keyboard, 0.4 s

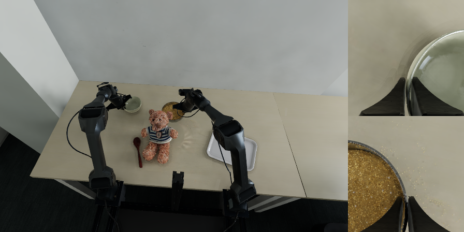R 75 864 641, -15 94 31, 99 12 12, 5. L -305 916 701, 15 96 24, 87 -24 43, 5. Camera 961, 1 82 57, 100 -1 0

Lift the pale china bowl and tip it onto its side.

R> d44 f4 s38 q2 x5 L> r28 s1 x5
